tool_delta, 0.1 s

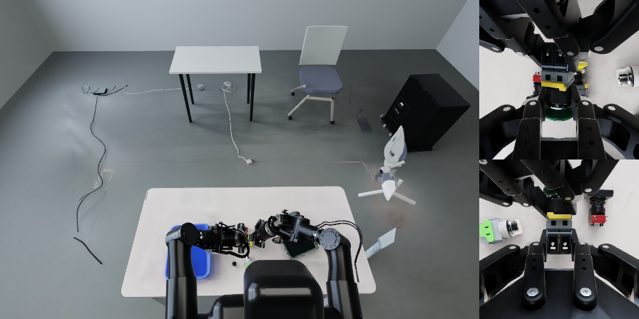R 72 1189 444, -43 90 8, 6 -6 100, 28. L 31 1192 446, 26 90 36, -1 37 -93, 29. Camera 1294, 0 78 62, 100 0 0

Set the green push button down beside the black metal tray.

R500500500500500500472 L500501500500500500521
